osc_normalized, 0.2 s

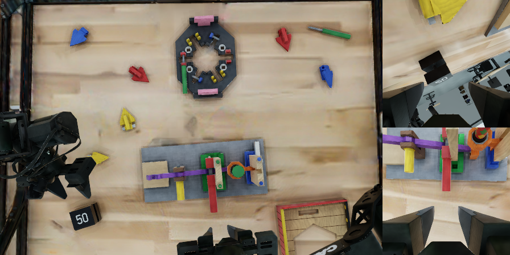R -170 -39 121, 31 14 -94, 10 -99 -11, 33. L -100 279 83, -71 -35 -61, 8 -90 43, 68. Camera 3 -4 870, 5 3 -100, 0 -100 -3

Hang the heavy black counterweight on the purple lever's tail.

[0.000, 0.000, 0.000, 0.000, 0.000, 0.000, 0.16, -0.011, 0.025, -0.013, 0.177, 0.143, 0.071, -0.71]
